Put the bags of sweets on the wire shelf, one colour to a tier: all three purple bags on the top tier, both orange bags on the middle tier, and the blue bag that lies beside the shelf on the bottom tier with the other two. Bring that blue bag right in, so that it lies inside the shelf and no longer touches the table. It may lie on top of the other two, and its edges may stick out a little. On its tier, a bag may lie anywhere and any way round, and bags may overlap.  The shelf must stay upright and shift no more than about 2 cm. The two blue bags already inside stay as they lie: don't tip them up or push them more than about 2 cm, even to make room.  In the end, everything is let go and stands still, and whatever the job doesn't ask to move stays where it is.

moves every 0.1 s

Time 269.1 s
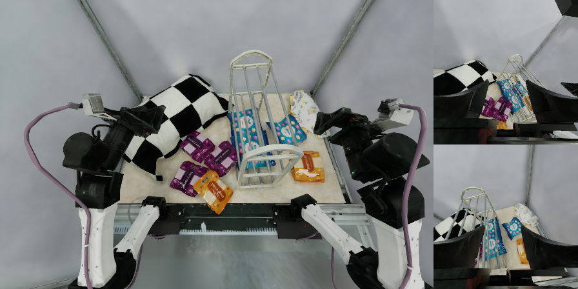C560 R584604336515502599595526485091 L450594338533481592581455462090

R498514498496498506500
R496528496492496512500
R500540494489498517500
R499544491488497520500
R495543490489496522500
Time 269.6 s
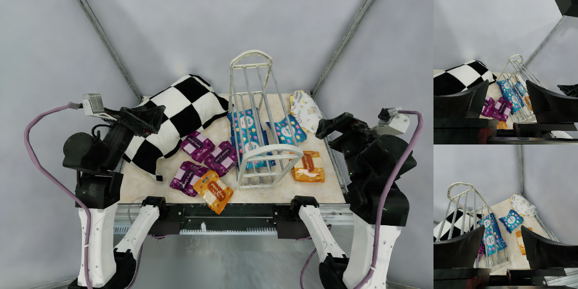C560 R591616334525515596589536472091 L450594338533481592581455462090

R492542490489495522500
R488541491490494522500
R487540491491494522500
R490540491492496522500
R494540491493498521500
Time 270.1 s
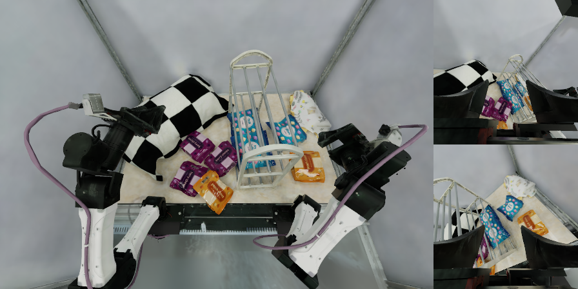C560 R595632330526534590575552459091 L450594338533481592581455462090

R496539491494498520500
R497539491495497519500
R500538490496497519500
R502539491496497519500
R502538490497497519500
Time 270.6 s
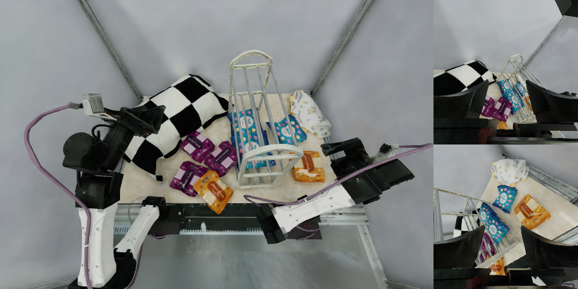C560 R601650325525550583552565445091 L450594338533481592581455462090

R501538490498497518500
R502536488500498517500
R504536487501499517500
R504534486502500517500
R503534486502500516500
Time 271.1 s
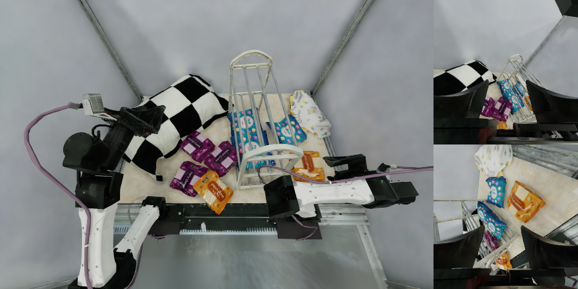C560 R606667318516560578530573438091 L450594338533481592581455462090

R503532485503500515500
R503532484504501514500
R500519490505499509500
R501520490505500509500
R502522489504501508500
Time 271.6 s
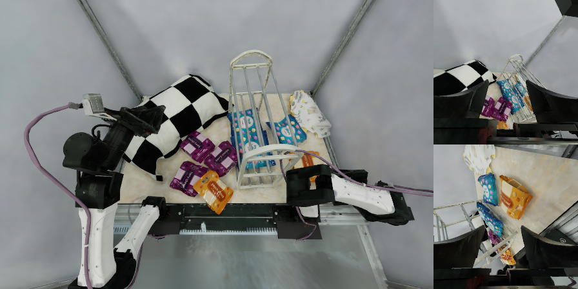C560 R609680311508562578512577438091 L450594338533481592581455462090

R501518492504502507500
R503520493504503507500
R504520496503502505500
R505521496502503505500
R504517497502503505500
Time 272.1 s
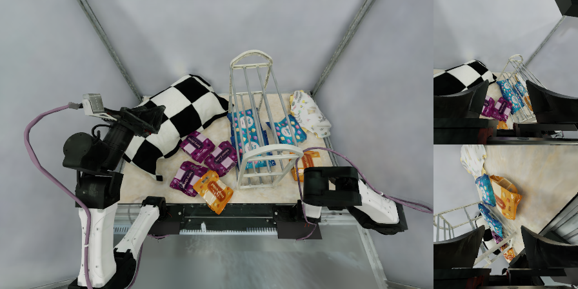C560 R610689309505560580500580440091 L450594338533481592581455462090

R501513501502501503500
R498509504
R495507507
R495505507502500503500
R494504508502500503500
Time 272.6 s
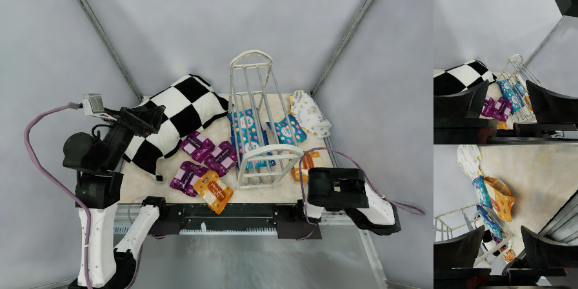C560 R611694309505560580498580440091 L450594338533481592581455462090

R494503509503499503500
R494503509503500503500
R495501508503500503500
R496498507503500502500
R497496506503500502500
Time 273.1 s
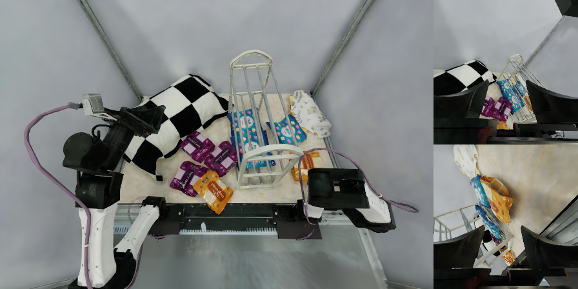C560 R610696310504561579498579439091 L450594338533481592581455462090

R496495506503500502500
R496495505503500502500
R495494505503500502500
R496494505503500502500
R496494505503500502500
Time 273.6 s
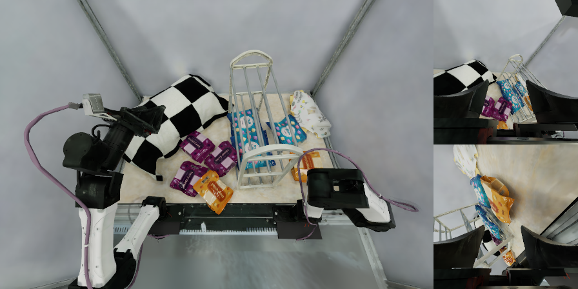C560 R609696311504561579498579439091 L450594338533481592581455462090

R497495504503500502500
R498496502
R499498501
hold
hold
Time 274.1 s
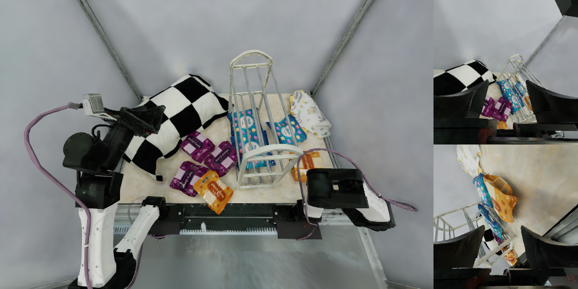C560 R609695312503559581496581441091 L450594338533481592581455462090

hold
hold
R504506508500505499500
R507511517499510499500
R506515525500509498500
R509515527500508496500
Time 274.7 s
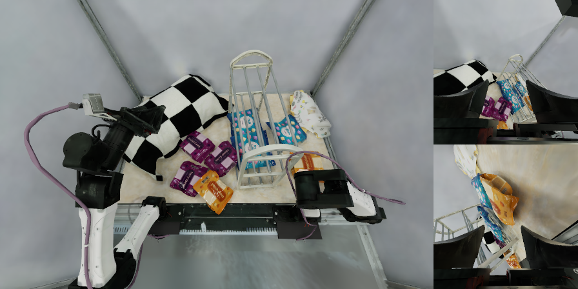C560 R606698316504559580493580441091 L450594338533481592581455462090

R514513524501507497500
R516513522501506497500
R518507515501505496500
R518506513500504495500
R517505511499504495500
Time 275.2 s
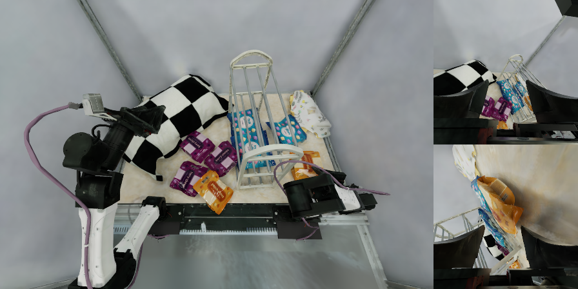C560 R605703324504558581490581443091 L450594338533481592581455462090

R514505508499503495500
R512506507498503495500
R511506506498502495500
R509507506497501495500
R509506503497501494478
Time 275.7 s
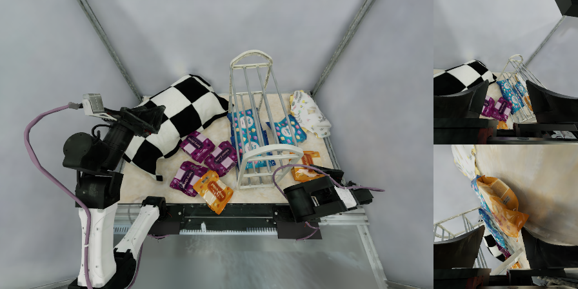C560 R604704327503557582490582443091 L450594338533481592581455462090

R509505499497502494478
R509505496497502495463
R509503495498502494477
R510502494498502494460
R510502493498502495460
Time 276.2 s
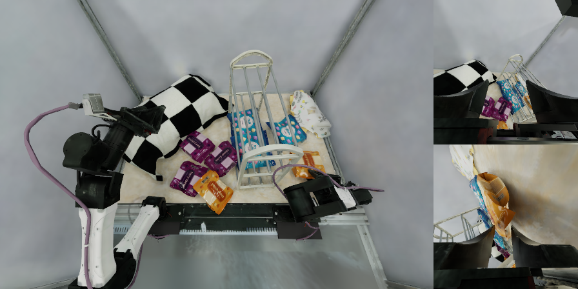C560 R604705326503558581491581442041 L450594338533481592581455462090

R510501495498502495460
R509501496498501495476
R509501497498501496479
R509501498498501496479
R509501498498501496480
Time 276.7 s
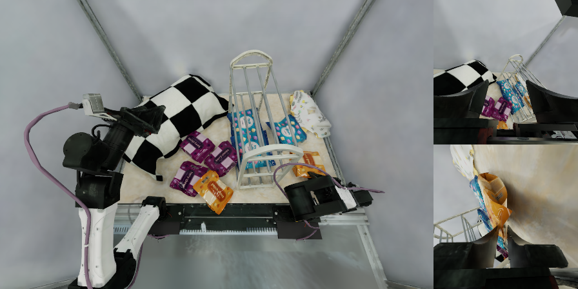C560 R605705326504558582491581443022 L450594338533481592581455462090

R509500498498501496490
R509500498498501496490
R508500498498501496490
R508500498498501496490
R508500499498501496490
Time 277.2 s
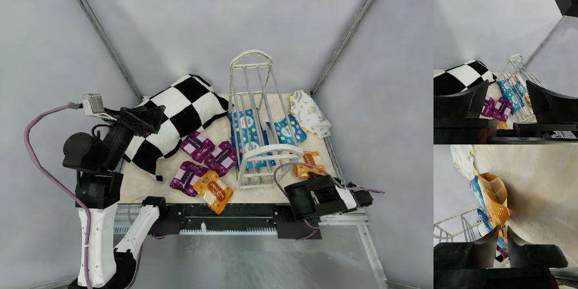C560 R605705325504558582491581443021 L450594338533481592581455462090

R507500499498501497490
R506501499498501497490
R505501499
R503501499
R503501500
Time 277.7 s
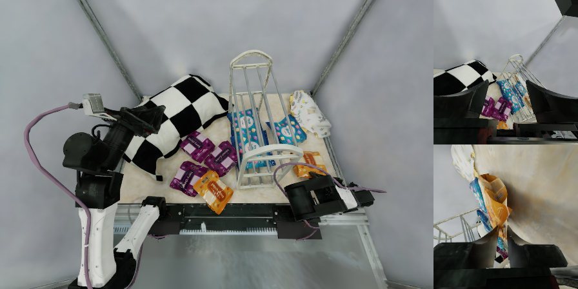C560 R606705325505558581492581442021 L450594338533481592581455462090

R502501500
R502501500
hold
hold
hold
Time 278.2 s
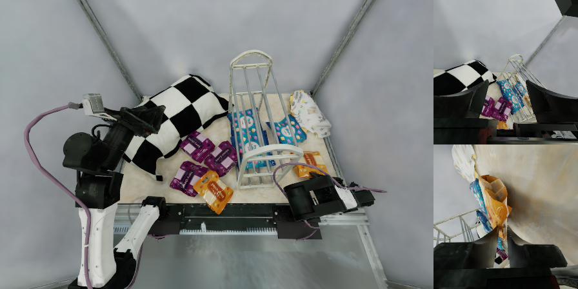C560 R607705325506559581494581442021 L450594338533481592581455462090

hold
hold
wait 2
R493491499501499503490
R488482498501498505490
R487466498506497504490
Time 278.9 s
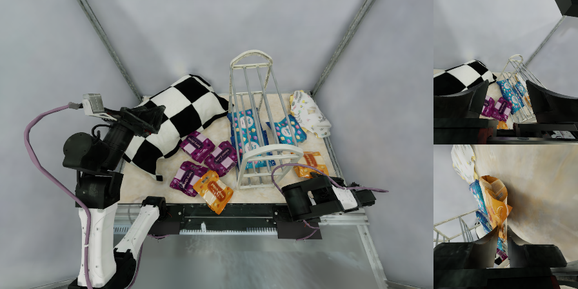C560 R607704324508561579494579440020 L450594338533481592581455462090

R485453500512495504490
R487439501522496503490
R488429503529497503485
R488424511531494504500
R488415521534489503500
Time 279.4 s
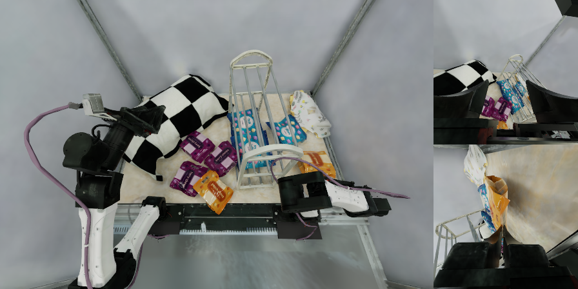C560 R610693319513558580494581442002 L450594338533481592581455462090

R487427524531489503500
R484428531528484504499
R481429537525480504499
R483436533523483505499
R483435536521483506499
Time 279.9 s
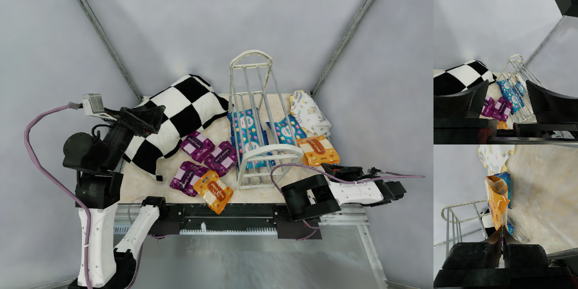C560 R608676328499550587509586450002 L450594338533481592581455462090

R483438537519482506499
R482437542517479505499
R482438543516479504499
R485444540514482505499
R485448539513482505499
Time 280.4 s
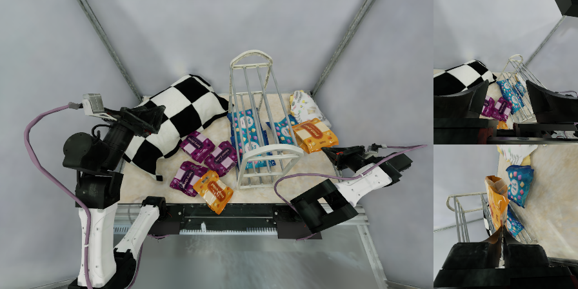C560 R605664340483546587519588457002 L450594338533481592581455462090

R488451539512483505499
R490453540512483504499
R492459532511486505499
R493464524511489505499
R492469515511491505499
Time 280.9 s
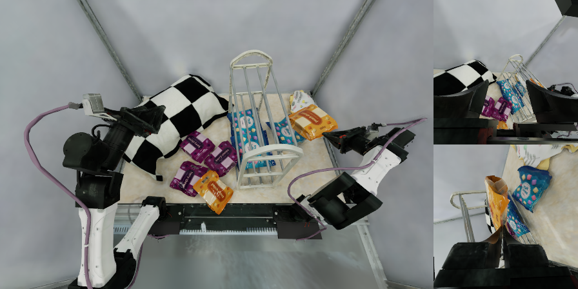C560 R606656353472545585525589462002 L450594338533481592581455462090

R491471512510491505499
R490470512511490505499
R490470512511490505499
R488471511511490505499
R487472508511491505499
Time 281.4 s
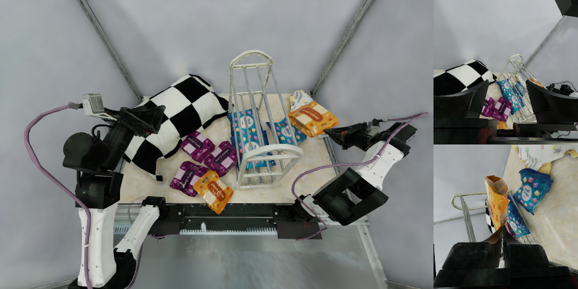C560 R607655357470545584526589462002 L450594338533481592581455462090

R487472506511491505499
R487473504511492505499
R487473504510492505499
R487474503510492505499
R486474503510492505499
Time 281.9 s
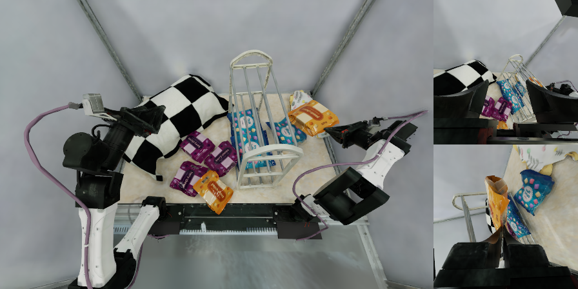C560 R608654357470545584526589463002 L450594338533481592581455462090

R486476502510492505499
R486480501509492506499
R487482500509493506499
R488483499508493506499
R490486499507494505499
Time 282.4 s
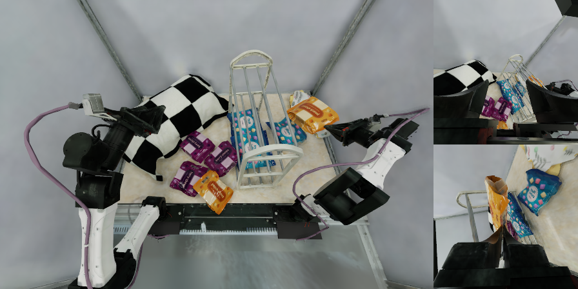C560 R606650358467540585526591467002 L450594338533481592581455462090

R491489499506495504499
R493493499504496503499
R496496499502498502499
R497499499
hold
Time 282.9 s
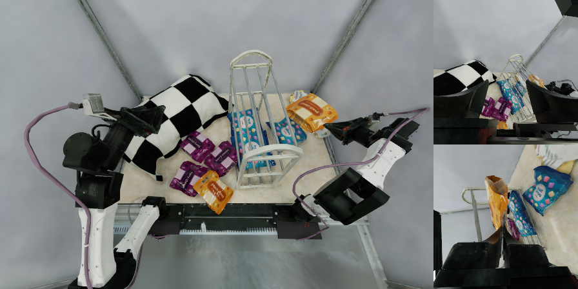C560 R604647358462535586524593472002 L450594338533481592581455462090

hold
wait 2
R489501506501493500499
R477500512502487499499
R467499519503481499499
R463498522504478499499
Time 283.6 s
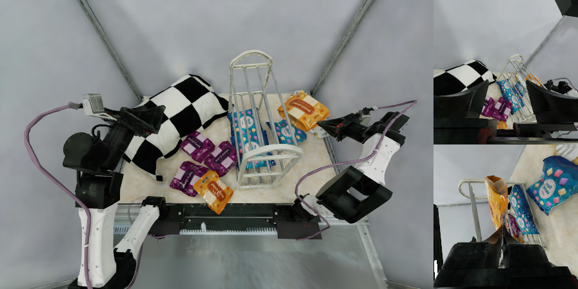C560 R596647362451534580527593477002 L450594338533481592581455462090

R464498523505478499499
R464498522505478499499
R464499521505479499499
R464499521506479499499
R463500520506479500499
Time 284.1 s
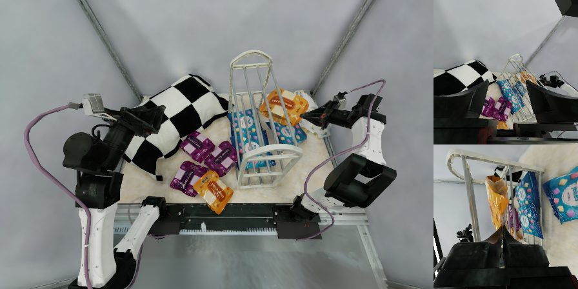C560 R580647371430531564533594491002 L450594338533481592581455462090

R463500520506480501499
R463501520505480501499
R463501520505481501499
R463502522506482500499
R463505521506484501499
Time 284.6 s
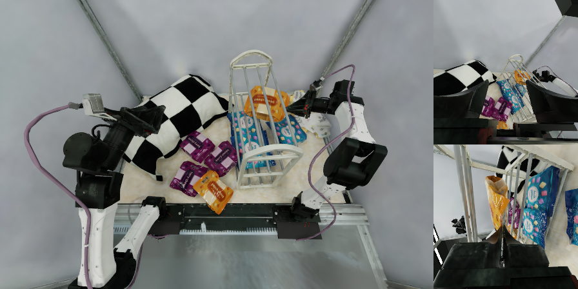C560 R564647380416527546533594505002 L450594338533481592581455462090

R466511521505486501499
R471514521505489501499
R482511517504493500499
R488512515503497500499
R491511513503499500499
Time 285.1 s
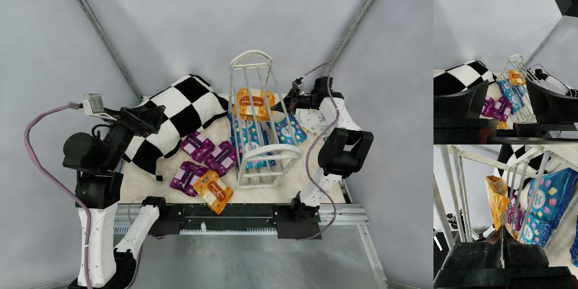C560 R554653386410526536532594512002 L450594338533481592581455462090

R493510512
R494516509
R496522505497500501499
R498526503495501501499
R499522502495501500499
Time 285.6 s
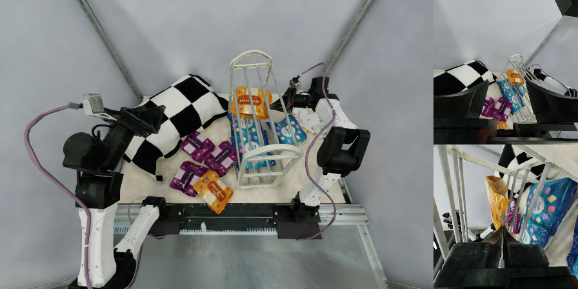C560 R551654389410523537531594517002 L450594338533481592581455462090

R499520501496501500499
R500519500496500500499
R500521498495501500499
R500522498495501500499
R500520497495501500526
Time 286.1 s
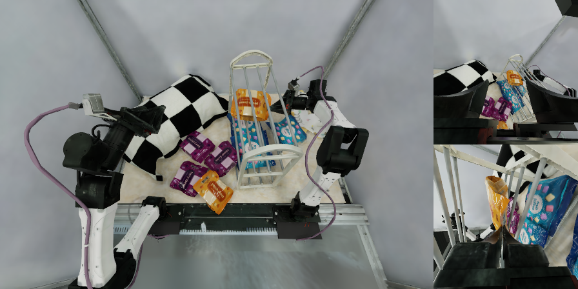C560 R551657389409523536530594516004 L450594338533481592581455462090

R501515498496500500526
R501516499496501498521
R502520501495503496500
R503521502495504495500
R503522503495504495500
R503521503495504495500
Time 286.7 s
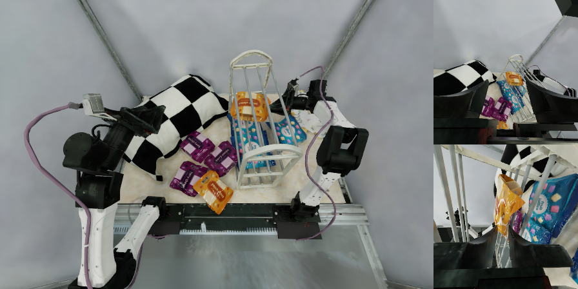C560 R550656388408519534526595517027 L450594338533481592581455462090

R503521503495504495500
R503519503495504496500
R503515503496503496500
R502509503498502497500
R502503502
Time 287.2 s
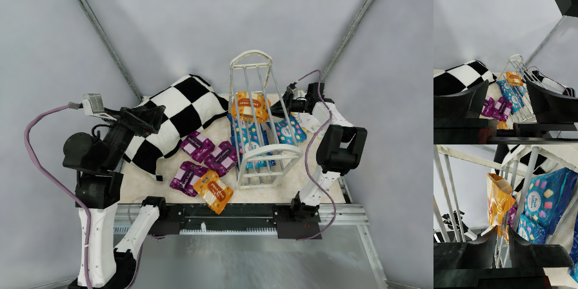C560 R551661388410525535530595512027 L450594338533481592581455462090

R501499502
R501496501
R500495501
R500495501
R500495501
R500495501
R500495501
R500495501
R500496501
R500496500
